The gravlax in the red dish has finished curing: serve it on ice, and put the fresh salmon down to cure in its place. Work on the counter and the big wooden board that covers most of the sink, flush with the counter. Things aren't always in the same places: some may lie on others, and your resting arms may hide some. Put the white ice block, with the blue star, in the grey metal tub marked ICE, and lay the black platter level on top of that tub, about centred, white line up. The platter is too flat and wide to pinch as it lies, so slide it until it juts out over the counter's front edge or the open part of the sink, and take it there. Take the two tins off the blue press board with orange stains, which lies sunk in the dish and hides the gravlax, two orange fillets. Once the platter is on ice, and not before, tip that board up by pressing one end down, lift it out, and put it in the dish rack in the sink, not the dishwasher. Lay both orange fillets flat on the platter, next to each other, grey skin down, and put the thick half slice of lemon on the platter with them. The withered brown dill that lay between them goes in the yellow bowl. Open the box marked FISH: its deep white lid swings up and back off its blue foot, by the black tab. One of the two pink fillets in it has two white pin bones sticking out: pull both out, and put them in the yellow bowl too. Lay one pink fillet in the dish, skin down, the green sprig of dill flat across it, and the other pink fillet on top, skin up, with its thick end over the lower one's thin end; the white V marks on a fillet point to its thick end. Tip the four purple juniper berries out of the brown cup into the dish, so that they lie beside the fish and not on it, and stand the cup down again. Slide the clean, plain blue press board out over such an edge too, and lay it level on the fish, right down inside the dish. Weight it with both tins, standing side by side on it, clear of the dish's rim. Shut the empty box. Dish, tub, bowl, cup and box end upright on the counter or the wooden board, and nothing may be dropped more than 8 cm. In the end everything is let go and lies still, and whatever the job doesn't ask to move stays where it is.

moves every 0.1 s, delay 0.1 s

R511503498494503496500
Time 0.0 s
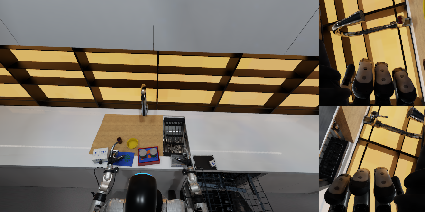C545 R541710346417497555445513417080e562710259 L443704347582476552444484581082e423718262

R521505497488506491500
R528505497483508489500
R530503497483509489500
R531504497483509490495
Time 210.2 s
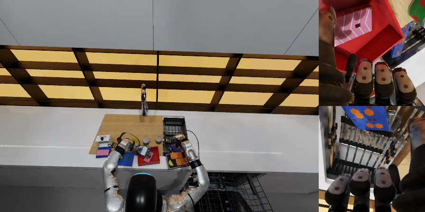C545 R538711364483599497517500401053e562685296 L483725349510598518596496473056e440681313

L482490494493480497500
L483490495493480497500
L484491495493480496500
L484493496493480496500
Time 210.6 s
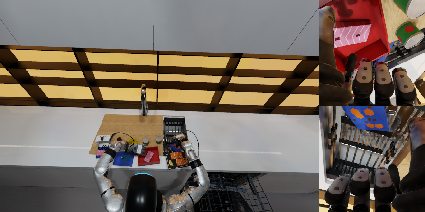C545 R538711364483599497517500401053e562685296 L473721349507599513600493504056e429679307

L484495497494479496493
L484496498494479496493
L484497498494479496492
L483498498494479496494
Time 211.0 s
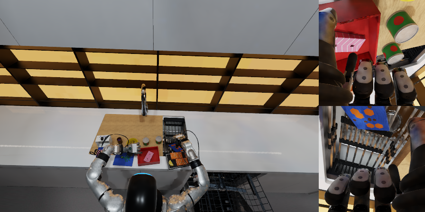C545 R538711364483599497517500401053e562685296 L466719349507599509596491528051e423679301

L482500498494479496493
L482501497494479496495
L482501497494479496494
L482501498493478497495
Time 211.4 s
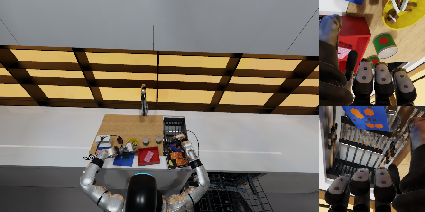C545 R538711364483599497517500401053e562685296 L458719349509599505584490553042e418679294

L482503498493478497493
L482504498493478497495
L480507498493478497500
L479509498493478497500
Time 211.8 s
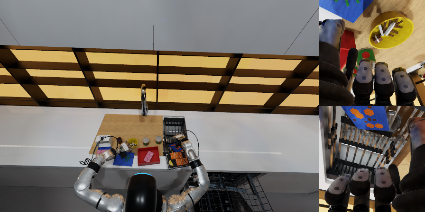C545 R538711364483599497517500401053e562685296 L451719349511599501567492574034e415678288

L478513498493478497500
L478515498494478498500
L479516498494479498500
L481515497494481498500
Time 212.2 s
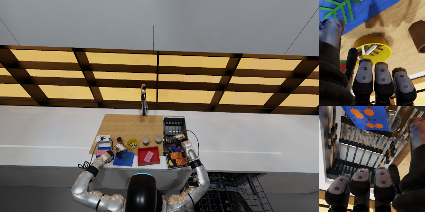C545 R538711364483599497517500401053e562685296 L442724349515599497541496591034e413678285

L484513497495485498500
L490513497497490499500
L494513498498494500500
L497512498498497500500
